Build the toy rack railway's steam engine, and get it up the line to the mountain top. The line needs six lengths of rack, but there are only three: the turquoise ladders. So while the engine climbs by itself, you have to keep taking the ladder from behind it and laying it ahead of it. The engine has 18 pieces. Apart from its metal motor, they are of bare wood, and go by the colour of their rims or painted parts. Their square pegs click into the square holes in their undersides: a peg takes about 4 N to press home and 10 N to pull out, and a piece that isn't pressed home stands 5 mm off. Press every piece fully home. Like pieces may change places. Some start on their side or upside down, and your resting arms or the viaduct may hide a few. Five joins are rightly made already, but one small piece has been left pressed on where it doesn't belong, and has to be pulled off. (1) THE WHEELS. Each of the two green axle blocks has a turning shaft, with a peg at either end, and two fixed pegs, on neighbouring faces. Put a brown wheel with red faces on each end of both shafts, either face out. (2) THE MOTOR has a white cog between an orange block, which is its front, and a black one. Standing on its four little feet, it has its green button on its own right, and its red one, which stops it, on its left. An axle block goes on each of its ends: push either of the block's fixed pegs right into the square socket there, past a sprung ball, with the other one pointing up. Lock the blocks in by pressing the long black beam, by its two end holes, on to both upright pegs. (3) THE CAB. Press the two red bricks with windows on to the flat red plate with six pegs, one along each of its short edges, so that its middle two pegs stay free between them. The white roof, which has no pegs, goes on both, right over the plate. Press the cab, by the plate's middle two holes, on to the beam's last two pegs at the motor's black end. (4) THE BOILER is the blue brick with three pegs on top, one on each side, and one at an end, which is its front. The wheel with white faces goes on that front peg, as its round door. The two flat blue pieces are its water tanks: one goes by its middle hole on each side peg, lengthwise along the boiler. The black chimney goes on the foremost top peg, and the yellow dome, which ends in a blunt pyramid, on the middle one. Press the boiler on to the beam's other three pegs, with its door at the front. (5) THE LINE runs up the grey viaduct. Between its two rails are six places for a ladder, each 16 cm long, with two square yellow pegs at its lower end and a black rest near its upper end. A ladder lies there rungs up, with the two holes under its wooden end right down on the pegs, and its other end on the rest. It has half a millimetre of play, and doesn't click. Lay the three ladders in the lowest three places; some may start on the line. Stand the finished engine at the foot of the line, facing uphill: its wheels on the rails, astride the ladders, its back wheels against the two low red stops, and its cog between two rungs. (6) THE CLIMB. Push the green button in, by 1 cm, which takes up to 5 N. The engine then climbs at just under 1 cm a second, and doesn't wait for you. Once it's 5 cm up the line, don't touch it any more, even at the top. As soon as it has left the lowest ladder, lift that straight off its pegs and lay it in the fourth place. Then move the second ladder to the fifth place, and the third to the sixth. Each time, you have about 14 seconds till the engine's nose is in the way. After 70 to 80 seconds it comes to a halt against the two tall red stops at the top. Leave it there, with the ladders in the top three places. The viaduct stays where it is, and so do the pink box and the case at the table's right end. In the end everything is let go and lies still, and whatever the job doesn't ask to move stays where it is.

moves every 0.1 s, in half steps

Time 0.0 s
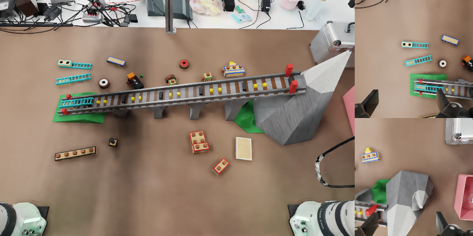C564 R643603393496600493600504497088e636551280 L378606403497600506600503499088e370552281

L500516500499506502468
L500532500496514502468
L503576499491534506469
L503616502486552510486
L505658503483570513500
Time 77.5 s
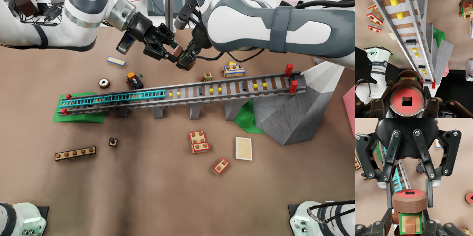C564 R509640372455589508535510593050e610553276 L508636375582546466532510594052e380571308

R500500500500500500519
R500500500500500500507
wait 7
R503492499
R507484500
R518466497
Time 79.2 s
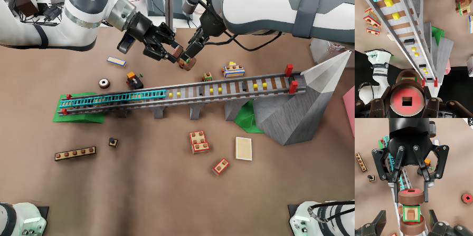C564 R513627371453588507534511593069e615551272 L508636375582545466538501593052e380571308

R546464502499496497500 L501500503565536474490
R540484511499494497500 L501498506575542469490
R530498512 L501498506581546468490
R521504511 L499500509587546466490
R513504506 L500500512587546466490
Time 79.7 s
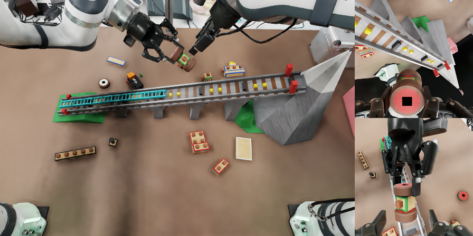C564 R518623373453588506532511594069e618550271 L508635374582545465555451568052e379572309

R508502502 L502498513588546465490
R506502501 L502498513589546466490
R506502501 L503496514589546466490
R506502501 L504496512589546466490
R503502502 L503494511588546465490
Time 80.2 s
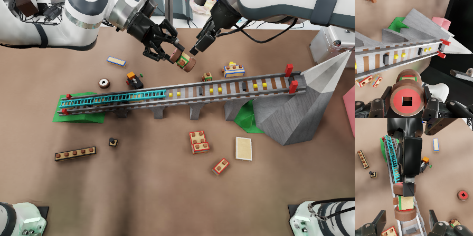C564 R519624373453588505532511594069e618550271 L508635374582546465553416512052e376574311

L503494511589546463490
L503494511589546463490
L503494511589546463490
L501494510589546463490
L502494508589546463490
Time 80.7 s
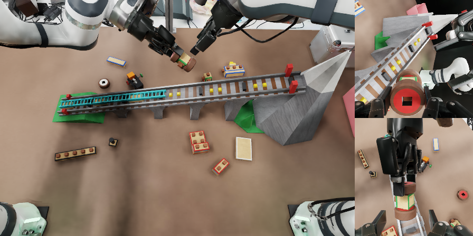C564 R519624373453588505532511594069e618550271 L509635374582546465526417452052e373576313

L500494507589546463490
L500494507589546463490
L500492504589546463490
L500492504586544464490
L500492504583542464490
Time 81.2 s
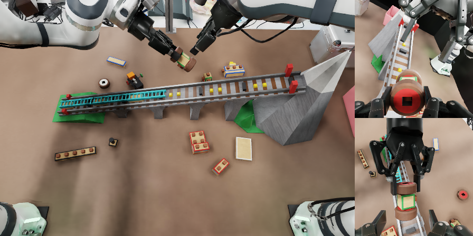C564 R519624373453588505532511594069e618550272 L509635374581546465489453412052e370580316

L500492504571536469490
L498492503562530472490
L498492503546520479490
L498490503534514486490
L499490502522508490490
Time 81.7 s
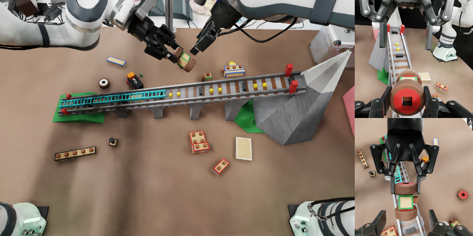C564 R519624373453588505532511594069e617550272 L509635374582546465469482406052e367583318

L501490503516504493490
L500490504510500495490
L500490504509498496490
L498492503508498498490
L498492503507500497490
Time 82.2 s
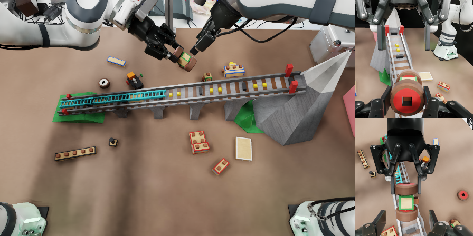C564 R519624373453588505532511594069e617550272 L509635374582546466468488406052e367583318

L496492502
L496494502
hold
hold
L504502498
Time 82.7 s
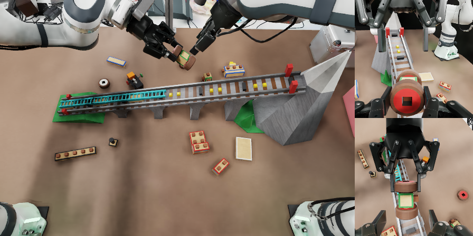C564 R519624373453588505532511594069e617550272 L508634375582545466467489406052e365584319

L504502498
hold
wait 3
R494512501
R487524499498500499500
R476544501499500497500
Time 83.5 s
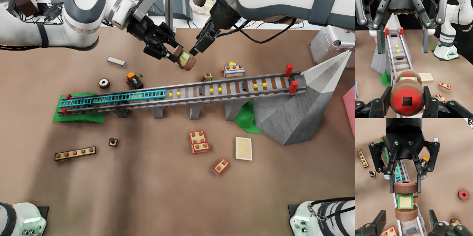C564 R519625373454588505531512594069e617551272 L509634374582545466467489406052e365585319

R466558502498500496500
R461566506
R459566510 L500500504
R462554512 L500500504
R466540510 L500500504
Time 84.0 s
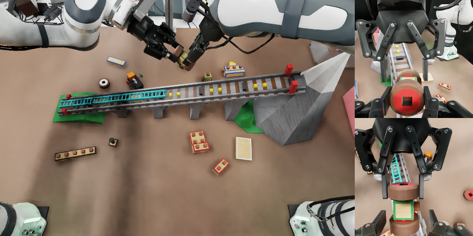C564 R514637373456590503531512594069e612553276 L509634374582545466467489406052e365585319

R472524507 L500500504
R476512504
R482504503
R483500501
R483498501
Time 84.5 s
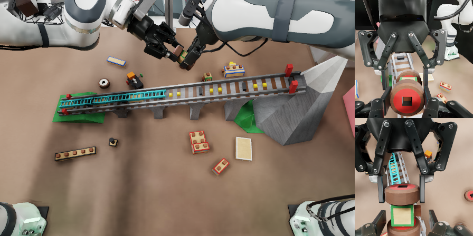C564 R513640373457590503531512594069e611554277 L509634375583545466468489406052e365585319

R483500501
R483500501
R487502502
R493502500502500501460
R499502502502500501460
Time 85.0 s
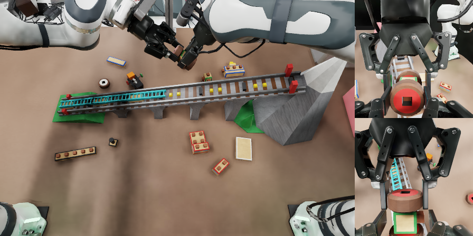C564 R510640373455589504532512594060e610554278 L509634375583545466468489406052e365585319

R501500503501500498460
R503500502500500500460
R500500496500498500460
R500500496500498500460
R500500496500498500460
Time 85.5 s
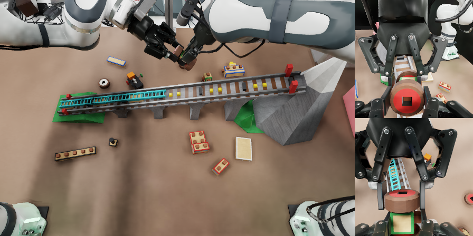C564 R510640374455589505532511594043e610554278 L509634375582545466467489406052e365585319

hold
hold
hold
hold
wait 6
L497500501502498501526
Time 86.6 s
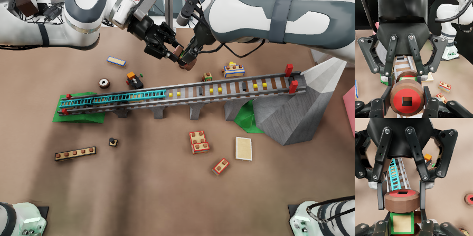C564 R510640374455589504531511594043e610554278 L509634375582546466467489406052e365585319

L497500501500498500526
L497500501500498500526
L498502499500498500519
R507498504 L499502497500500500506
R509498508 L501504494
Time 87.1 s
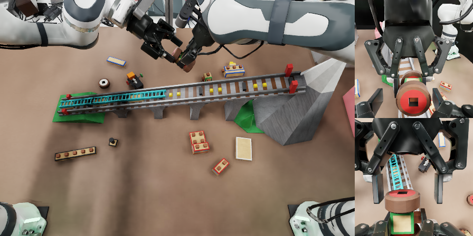C564 R509640372455589504530512595043e609554277 L508634375582546467468489406078e365584319

R509498508 L501504494
R507498507 L501504494
R504498505 L503504495
R503498502 L502502497
hold
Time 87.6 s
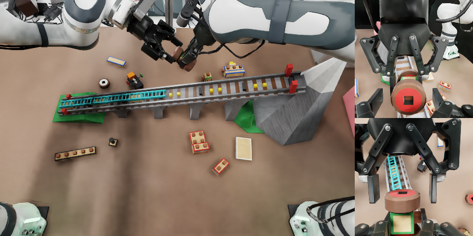C564 R510640373455589504531511594043e610554277 L508634375582546467468489406078e365584318

hold
L491494504
L481488507
L462476516
L442466521
L433466522496496502492
L428472521492490505492
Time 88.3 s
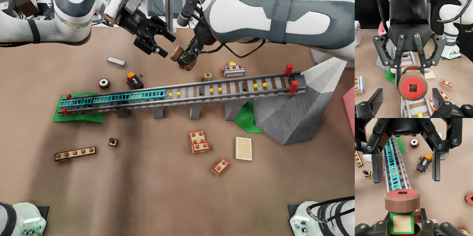C564 R511640374455589504531511594043e610554277 L503632379583546469470490405077e362583318

L433502517482470515493
L441530513473452521500
L448558512466432528500
L450578509460420534500
L445590509457414539500
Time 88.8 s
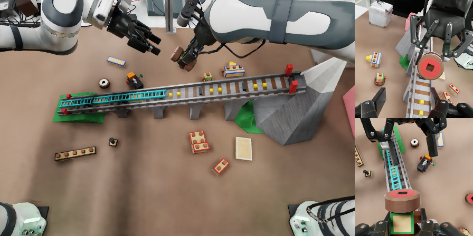C564 R511640373455589504531512594043e610554277 L492639385584553490508469405070e358574310

L441596513457410544500
L436594519456410545500
L439586523458410545500
L448574524460412541500
L455562524464416539500
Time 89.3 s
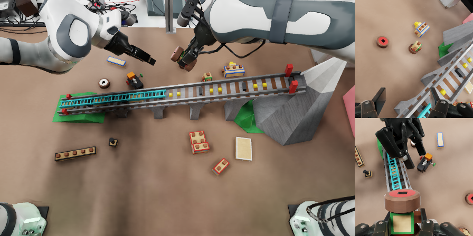C564 R511640373455589504531512594043e610554277 L480660389564575513566454440070e371562299

L460556522466422536500
L461556521468426532500
L461562521468428532500
L462570519467428531500
L461578521463424534500
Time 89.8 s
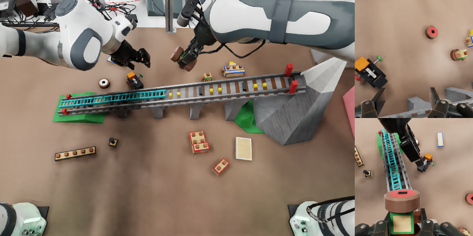C564 R511640373455589504531512594043e610554277 L471672392537591521593464492070e386560294

L463582522459422536500
L467588527456420537500
L471594532458422538500
L479592534464432532500
L483584534470444529500
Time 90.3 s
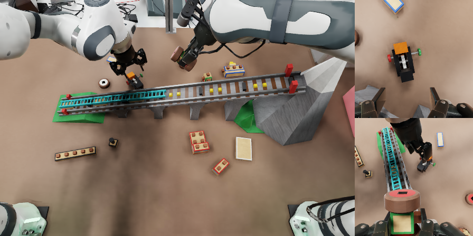C564 R511640373455589504531512594043e610554277 L462685394510599508588488546070e395567298

L491566530479462522500
L495548523484476518500
L502530515492488514500
L505518510495496511500
L506512506496500510500
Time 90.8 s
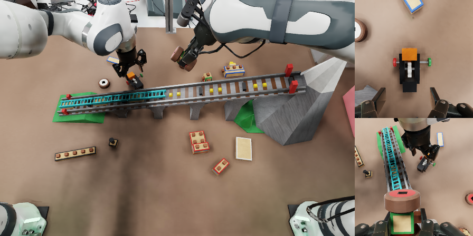C564 R511640373455589504531512594043e610554277 L460691397503600501580496560070e399574304

L506510501498502508500
L503510502498502508500
L504512500498502508500
L503512502498502508500
L505510503
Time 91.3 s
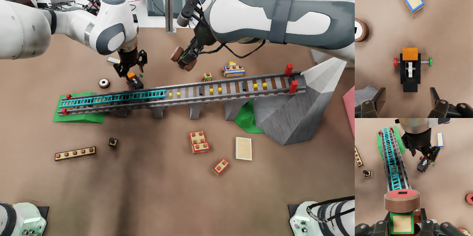C564 R511640373455589504531512594043e610554277 L460691396501600500580499559070e400575304

L504506505
L501502503
hold
L496496500
L497496498
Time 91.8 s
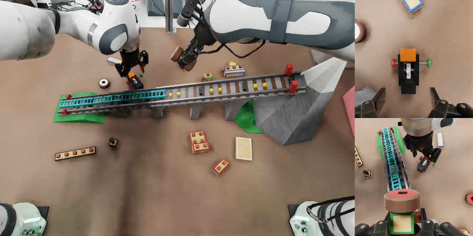C564 R511640373455589504531512594043e610554277 L461692397499600500581501559070e402577305

L498498496
L498498496
L498498496
L498498496
L498498496
L498498496
L498514496
L498532496
L498554496
L500574500
L501582506
L504586509
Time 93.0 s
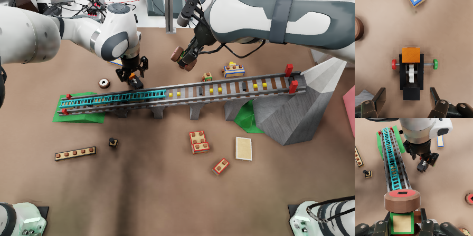C564 R511640373455589504531512594043e610554277 L460701396498600498581502559070e403579307

L504572509
L505558510
L504538512
L506526513
L506516513
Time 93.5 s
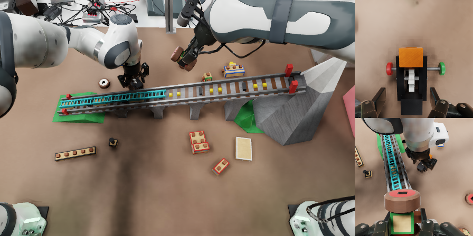C564 R511640373455589504531512594043e610554277 L460709395499600498581502559070e404583309

L505512515
L505512515
L505512515
L506512513
L506512513
L504512512504498498460
L504510509503498499460
